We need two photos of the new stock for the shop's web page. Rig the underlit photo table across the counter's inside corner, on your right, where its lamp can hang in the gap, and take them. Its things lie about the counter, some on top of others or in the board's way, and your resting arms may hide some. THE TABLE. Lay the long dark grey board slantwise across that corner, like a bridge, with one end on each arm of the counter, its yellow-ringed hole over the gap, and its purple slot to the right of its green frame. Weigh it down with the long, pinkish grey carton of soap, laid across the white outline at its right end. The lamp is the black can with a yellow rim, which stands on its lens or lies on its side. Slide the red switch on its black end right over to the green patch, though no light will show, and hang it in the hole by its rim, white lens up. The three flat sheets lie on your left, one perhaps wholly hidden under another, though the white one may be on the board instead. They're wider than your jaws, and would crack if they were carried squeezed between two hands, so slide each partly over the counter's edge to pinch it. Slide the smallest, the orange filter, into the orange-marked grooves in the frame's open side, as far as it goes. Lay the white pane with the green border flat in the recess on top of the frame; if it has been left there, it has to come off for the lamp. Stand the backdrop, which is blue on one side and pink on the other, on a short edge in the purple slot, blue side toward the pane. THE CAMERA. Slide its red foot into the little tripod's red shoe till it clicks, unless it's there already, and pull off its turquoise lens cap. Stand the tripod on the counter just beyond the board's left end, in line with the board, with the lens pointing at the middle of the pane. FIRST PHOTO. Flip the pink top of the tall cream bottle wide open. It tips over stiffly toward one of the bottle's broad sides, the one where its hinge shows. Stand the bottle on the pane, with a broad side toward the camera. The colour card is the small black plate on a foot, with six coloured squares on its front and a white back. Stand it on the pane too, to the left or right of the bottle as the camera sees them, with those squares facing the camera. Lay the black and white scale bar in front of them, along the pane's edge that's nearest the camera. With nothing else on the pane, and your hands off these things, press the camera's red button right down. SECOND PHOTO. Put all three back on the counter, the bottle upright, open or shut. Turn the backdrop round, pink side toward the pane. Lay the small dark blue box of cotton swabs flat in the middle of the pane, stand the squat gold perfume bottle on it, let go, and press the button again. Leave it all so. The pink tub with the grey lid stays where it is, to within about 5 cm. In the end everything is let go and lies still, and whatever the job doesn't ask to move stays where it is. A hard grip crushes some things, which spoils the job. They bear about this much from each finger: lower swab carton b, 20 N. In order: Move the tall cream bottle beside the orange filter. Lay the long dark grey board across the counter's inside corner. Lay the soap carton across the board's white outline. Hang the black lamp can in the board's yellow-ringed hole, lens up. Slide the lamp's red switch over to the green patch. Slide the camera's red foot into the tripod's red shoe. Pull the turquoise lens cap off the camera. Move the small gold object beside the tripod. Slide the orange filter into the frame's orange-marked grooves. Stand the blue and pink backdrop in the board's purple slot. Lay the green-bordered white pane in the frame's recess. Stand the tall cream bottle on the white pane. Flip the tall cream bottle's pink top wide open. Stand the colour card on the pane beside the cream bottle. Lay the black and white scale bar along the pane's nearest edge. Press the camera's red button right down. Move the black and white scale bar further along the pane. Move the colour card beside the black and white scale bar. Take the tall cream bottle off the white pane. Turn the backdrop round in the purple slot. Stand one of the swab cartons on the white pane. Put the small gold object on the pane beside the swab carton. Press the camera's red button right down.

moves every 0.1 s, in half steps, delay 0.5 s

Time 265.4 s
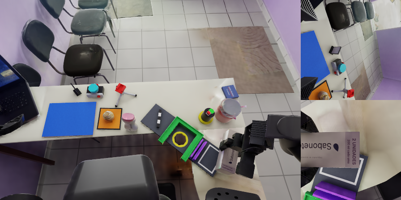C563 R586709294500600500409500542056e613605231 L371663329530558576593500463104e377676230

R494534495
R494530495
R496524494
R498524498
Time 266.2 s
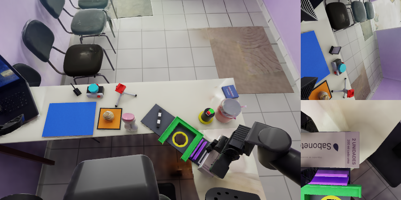C563 R573713291500600499422500563056e613605230 L371663329530558576593500463104e377676230

R498514498
R498516498
R500516496
R498510496
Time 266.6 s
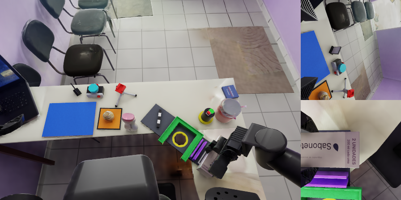C563 R573716291499600499423500563056e613607232 L371663329530558576593500463104e377676230

R500506496
R498504498
R498504498
R498504498
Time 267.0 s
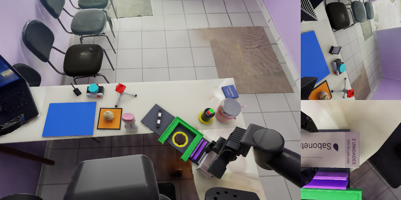C563 R573718291499600499423500563056e613608233 L371663329530558576593500463104e377676230

R500504498
R500504498
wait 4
R500500500500502500530
R500500500500502500530
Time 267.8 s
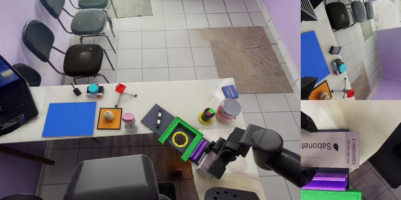C563 R573719291499600499423500563056e613608233 L371663329530558576593500463104e377676230

R500500498500500500526
R500500498500500500513
hold
hold
hold
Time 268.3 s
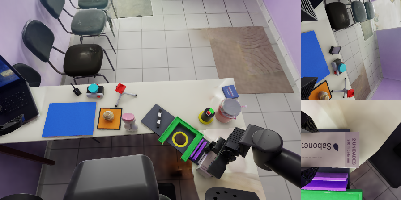C563 R573720291500600499423500564065e613608233 L371663329530558576593500463104e377676230

hold
hold
R500472500
R500444500
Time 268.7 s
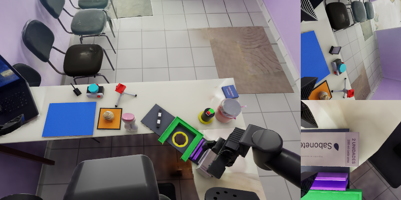C563 R573720291499600499423500564085e613608233 L371663329530558576593500463104e377676230

R501430506
R501430508
R503456508
R503484508
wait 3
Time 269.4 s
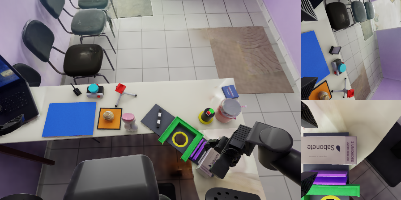C563 R573709290499600498423501564085e612604229 L371663329530558576593500463104e377676230

R503498506502498498500e500498500
R511496513506496497500e498492500
R524496524512492495500e496484498
R541494537515490491500e494476501
R550490546519486486500e492468505
R557484551521478484500e491460507
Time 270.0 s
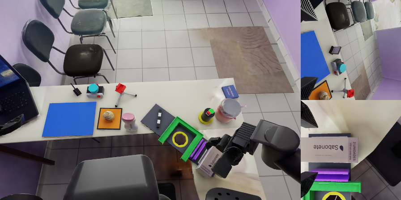C563 R573706291500600499423500564085e612602227 L371663329530558576593500463104e377676230

R561478553521472482500e487454511
R563472557518466480500e483448517
R559468555514458479500e480446526
R555466554510452477500e477442534
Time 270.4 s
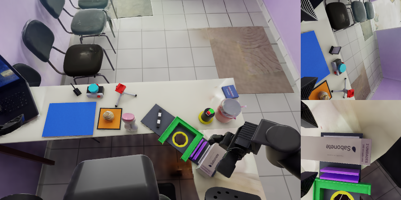C563 R578704297504599509419498558085e611599228 L371663329530558576593500463104e377676230

R544466550504448476500e474442544
R536470547496442474500e469442557
R526474542488438475500e466446567
R517480537482438475500e462452573
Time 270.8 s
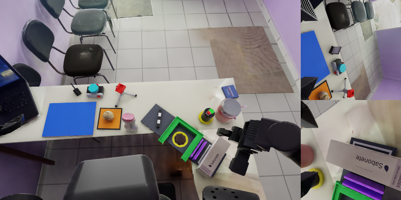C563 R590699309512596527407501537085e608589230 L371663329530558576593500463104e377676230

R507484534476436474500e459460582
R499490530470438474500e455470590
R491494533464440475500e452480598
R483498534462444475500e450492601
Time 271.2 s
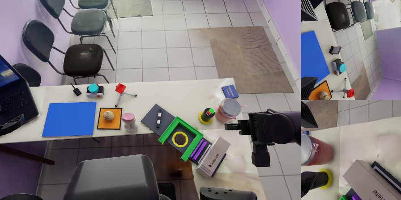C563 R598692320514593534401517496085e602578239 L371663329530558576593500463104e377676230

R471504537464448477500e448504599
R461508537464452477500e448514597
R453510536466458479500e450524593
R441516537470462482500e451532586
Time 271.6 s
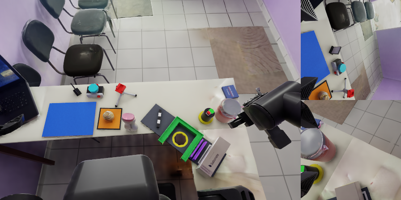C563 R599688327517596524419528449085e594570255 L371663329530558576593500463104e377676230

R437520535473466486500e454538578
R430522530477472488500e458542570
R430522524481476490500e461542562
R429524520483480493500e464540551
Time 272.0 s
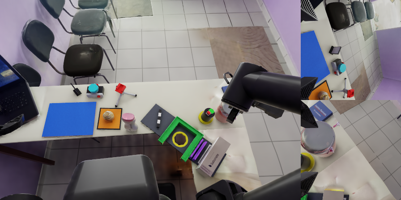C563 R594688334529596507449521417085e583571275 L371663329530558576593500463104e377676230

R439522515486486497500e469538541
R449520510490490499500e477532532
R462516505494492499500e484524521
R476510502496496498500e491516513
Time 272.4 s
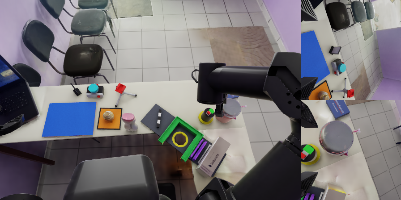C563 R582690341539592497471509405085e575578289 L371663329530558576593500463104e377676230

R490504501e497508506
hold
hold
hold
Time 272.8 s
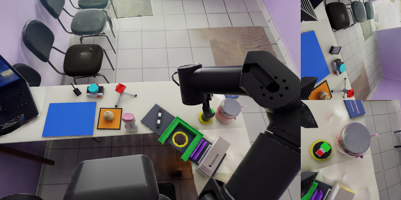C563 R570693344542591493481501402085e569584297 L371663329530558576593500463104e377676230

hold
hold
R504530500500500500495
R506560499500500500495
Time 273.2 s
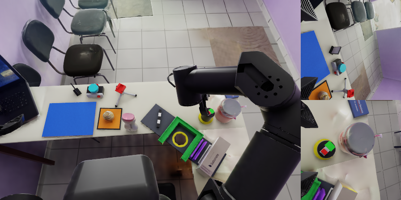C563 R568694344542590492482500402085e568587299 L371663329530558576593500463104e377676230

R507564493
R515562491
R525566492
R521550492
R521544492
R524546496
R517534491
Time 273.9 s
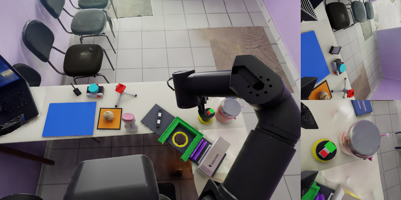C563 R569704345543590493483501401081e568593302 L371663329530558576593500463104e377676230

R515530493
R516532497
R515528493
R510514495500500500460
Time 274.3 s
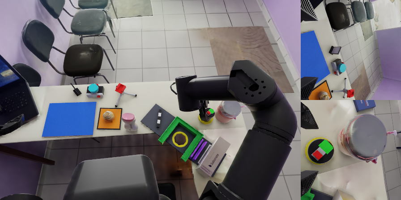C563 R573714344543590493483501402081e570599303 L371663329530558576593500463104e377676230

R504504500500500500460
R502502498500500502460
R502502498500500502460
R502502498500500500460
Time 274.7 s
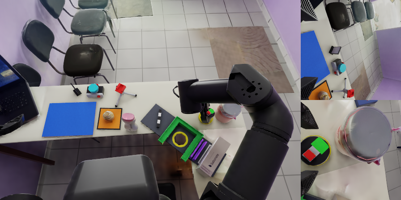C563 R576720343542590493482500402081e571603304 L371663329530558576593500463104e377676230

R502502498500500500460
R502502498500500500460
R502476498
R502452500
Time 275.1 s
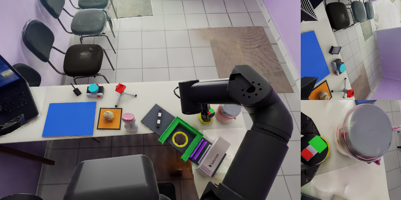C563 R576721343542590493482500402054e571604304 L371663329530558576593500463104e377676230

R502460504
R503482506
R502494500
R502496502
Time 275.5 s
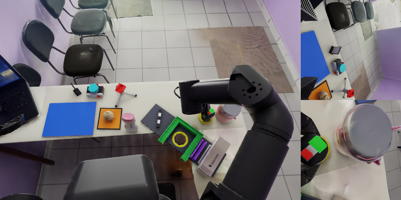C563 R576720343542590493483500402054e571603303 L371663329530558576593500463104e377676230

R502496502
hold
hold
hold
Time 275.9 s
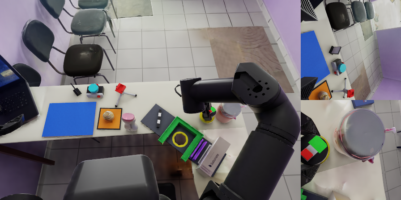C563 R576715343542590493483500402054e572599302 L371663329530558576593500463104e377676230

hold
R475492516500490500490
R450484530500478500490
R435480540500472500490
R454486526500482500490
R454490528500482502490
R443490535500478502490
R435486542500474500490
R454490528500482500490
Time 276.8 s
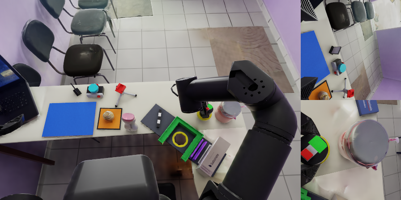C563 R571713347543590496492500400054e569598303 L371663329530558576593500463104e377676230

R454494528502482500490
R443498535500478500490
R431498540500474502490
R456500526500484502490
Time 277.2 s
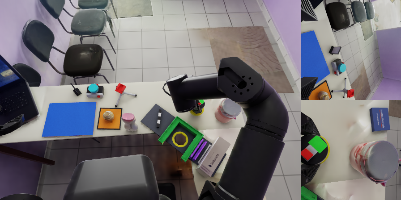C563 R561711353543590502506500400054e562596305 L371663329530558576593500463104e377676230

R458502524500484500490
R443502533500476500490
R433504536500472500490e479518510
R456502524500484500490e495522506
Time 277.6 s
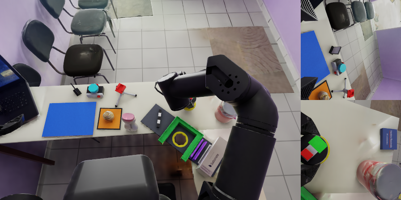C563 R551709360542590509521500402054e556594307 L371663329530558576593500463104e377676230

R454508520498486502490
R442506531498478502490
R431504538498474502490
R456504522500484500490
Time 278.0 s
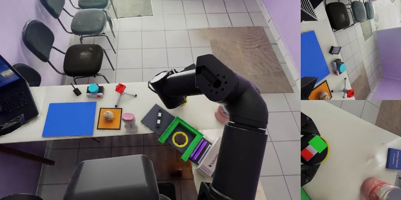C563 R541709367541590516536501407054e550595308 L371663329530558576593500463104e377676230

R458508522500484500490e495526506
R442512531500478500490e489534509
R431518534498476504490
R454512520498484502490
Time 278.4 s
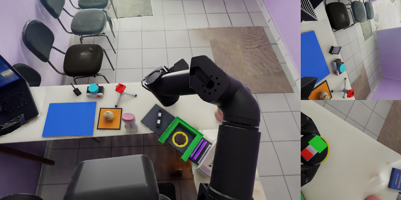C563 R531709373537590521549500413054e547598309 L371663329530558576593500463104e377676230

R456512522500484500490
R448516528500480500490
R446520527498480500490
R458516522498484500490
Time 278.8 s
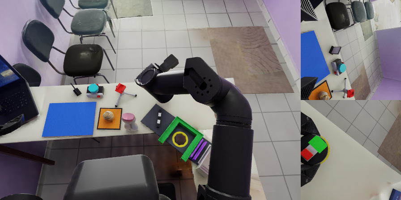C563 R521710379534590527561500421054e544602311 L371663329530558576593500463104e377676230

R471510514500490502490
R483518508500494502490
R486524503
R488524501500496500490
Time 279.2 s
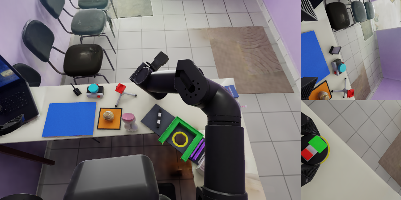C563 R511713385531590530571500429054e538606311 L371663329530558576593500463104e377676230

R490520501
R492516501498496500490
R492514501
R494514501
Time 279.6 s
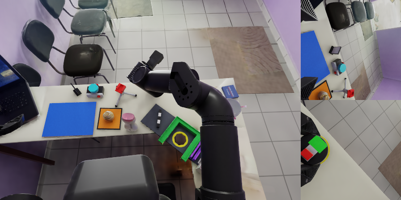C563 R507715388528590532575501434054e535610312 L371663329530558576593500463104e377676230

R496516498
R496516498
R496512498
R496506498
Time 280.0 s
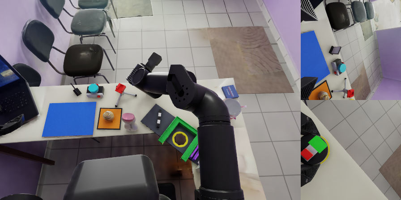C563 R505719388528590532576500435054e533613312 L371663329530558576593500463104e377676230

R496506496
R496506496
R496506496
R496506496
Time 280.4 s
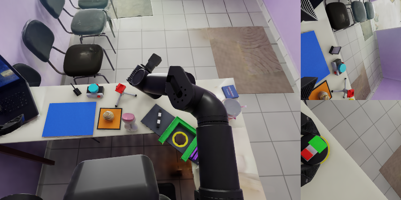C563 R505720389528590533576500435054e533614312 L371663329530558576593500463104e377676230

R498506496
R498506496
R498504496
R498504496
R498504496
R498504496
R498504496
R498504496
R498504496
R498504496
R498504496
R498504496500500500527
R498504496500500500527
R500502496500500500524
R502496502500500500512
R502496504
R504496504
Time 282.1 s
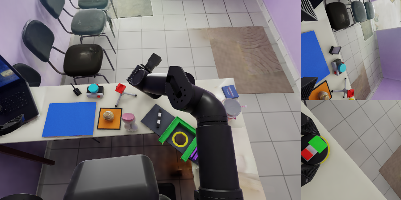C563 R505721389527590533576501435054e533615312 L371663329530558576593500463104e377676230

R504496504
R502498502
hold
R493474491
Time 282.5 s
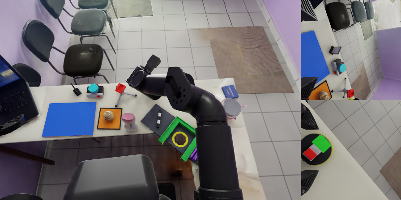C563 R504722388527591533577500436080e532615312 L371663329530558576593500463104e377676230

R487450483
R478434482
R476434482
R483428489
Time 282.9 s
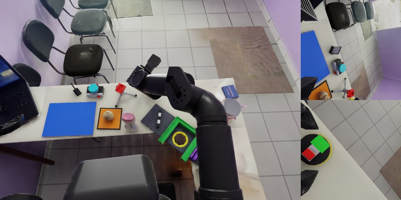C563 R505721388527591533577500436080e533614312 L371663329530558576593500463104e377676230

R492424499
R496452504
R496484502
R496500496
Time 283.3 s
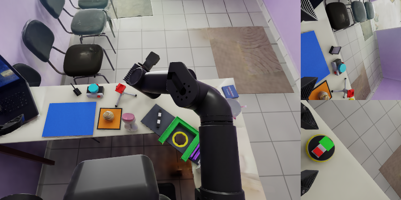C563 R503712385528591532577499436080e534607311 L371663329530558576593500463104e377676230

R496502496
R498502496
R498502496
hold
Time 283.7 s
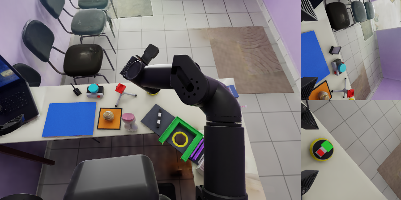C563 R502701385528590533576500436080e536599310 L371663329530558576593500463104e377676230

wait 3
R512496501502500498500e506494499
R550488500504500496500e530478493
R600476498505500494500e559456487
R641468486505502492500e584440475
R654466465503502492500e597434462
R646472443502502496500e602436451
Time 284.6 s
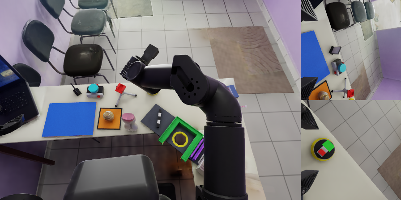C563 R501701384527590533577500436080e537599310 L371663329530558576593500463104e377676230

R624480427498502502500e600444443
R594488420497502506500e589456442
R560494431499502508500e568470450
R532496455e541484468
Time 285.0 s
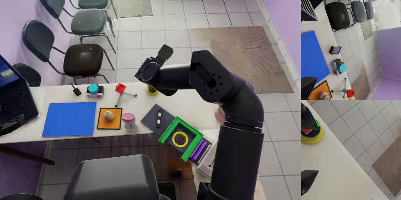C563 R522698380531589535577498436080e549591306 L371663329530558576593500463104e377676230

R515496483e517494487
R506498497
R504498502
R504498502
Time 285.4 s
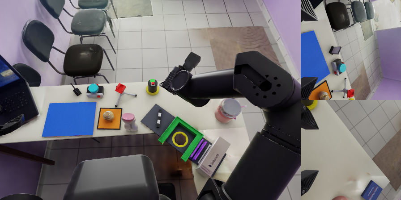C563 R543695366529590533577499436080e567581297 L371663329530558576593500463104e377676230

R504498504
R504500504
R504500502
hold
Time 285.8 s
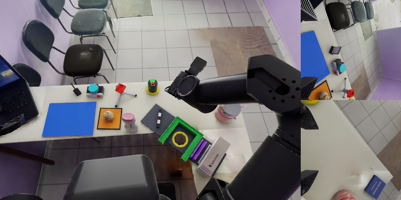C563 R546695362527590533576500436080e571580293 L371663329530558576593500463104e377676230

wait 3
L504502504e500500502
L513506515500504498500e503502510
L529514532499508494500e504504522
L544520548499512492500e507506534
L561522561499516492500e510508543
L580524571501520492500e513508553
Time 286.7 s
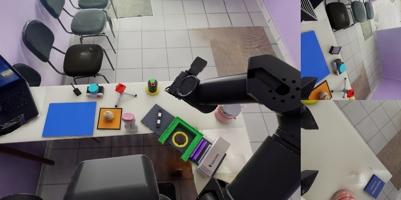C563 R546695362528590533576500435080e571580293 L371663329530558576593500463104e377676231

L597524580501524490500e517506561
L614524585499526490500e518502571
L630520587499528492500e519498577
L646518584501530494500e521494579
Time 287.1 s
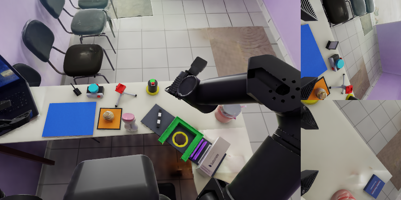C563 R546695362528590533576500435080e571580293 L378666336537557573590497458104e378677235

L653514577502530496500e523490578
L660514567500530498500e523484582
L664512558498528500500e523476582
L661514549498528504500e525472580
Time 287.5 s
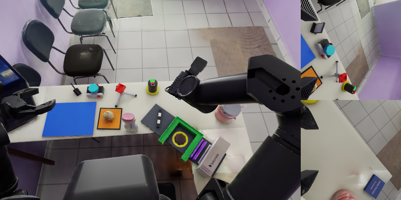C563 R546695362528590533576500435080e571580293 L398673352552555565582491443104e381678247

L652516537501526508500e525468576
L643520528501524510500e524466570
L628524519499520512500e524462566
L610526515499516514500e521460560
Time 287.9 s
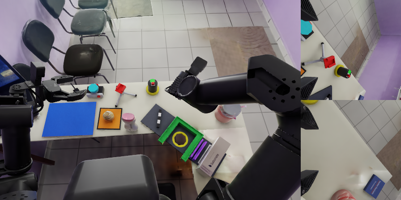C563 R546695362528590533576500435080e571580293 L430678367565554553568488428104e385676262

L591528510501514516500e519460553
L573530508501512516500e518462545
L555528507501510514500e515466539
L541526509501506514500e513468533
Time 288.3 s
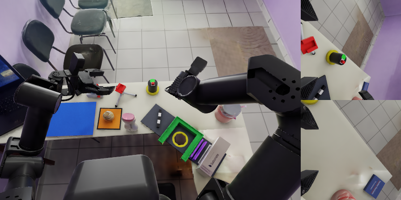C563 R546695362528590533576500435080e571580293 L460683373570559540555490417104e390670277

L527522508501504512500e510474525
L519514506501504508500e508480517
L510506505e503488510
L504500502e502494504
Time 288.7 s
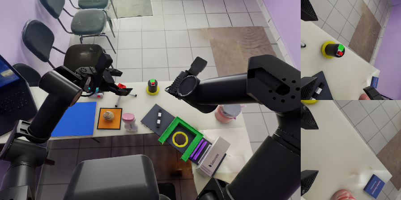C563 R546695362528590533576500435080e571580293 L477690375567566533548495412104e394662287

hold
hold
hold
hold
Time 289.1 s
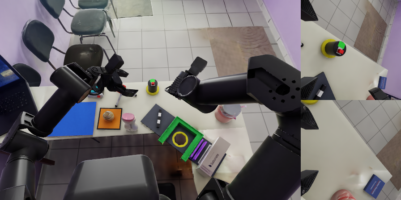C563 R546695362528590533576500435080e571580293 L482695376563571532546499411104e395658291

L508508505502500502476
L517516509502500502476
L523522508500500500480
L521522508498500500490
L521522508
L521520508
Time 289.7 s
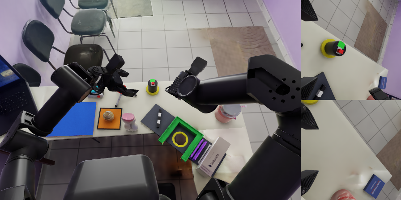C563 R546695362528590533576500435080e571580293 L483695376563571532546499411102e396658292

L519518508
L519518508
L521520508
L521520508
